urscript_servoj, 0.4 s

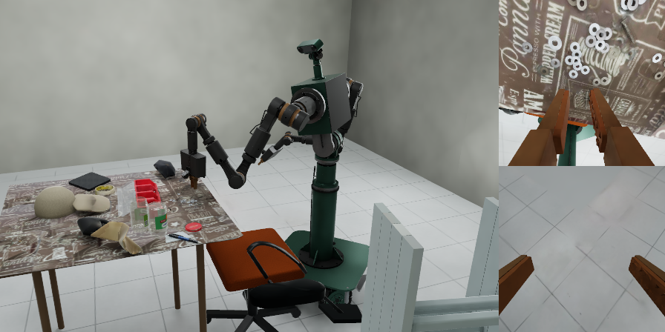R joints 116 -89 74 76 -9 -51 -156, 573 -419 -183, 66 -1 -75, -5 -100 -3, 72. L joints -123 -69 74 -118 -20 143 -60, 386 639 73, 1 1 -100, 92 -40 0, 14. Base. Head 58 40. Camera -698 2181 846, 44 -83 -34, -88 -47 0
servoj([2.0297, -1.5618, 1.2907, 1.3190, -0.1616, -0.8833, -2.7304]) # right
rq_move(0) # right
servoj([-2.1535, -1.2059, 1.2967, -2.0596, -0.3534, 2.4974, -1.0459]) # left
rq_move(204) # left
set_base([0.000, 0.000, 0.0000])
set_head([1.0131, 0.6958])

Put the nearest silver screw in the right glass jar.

servoj([-2.0398, -1.3000, 1.3674, -2.1356, -0.3003, 2.4325, -1.0718]) # left
set_base([0.000, 0.000, -0.0004])
set_head([1.0116, 0.6966])
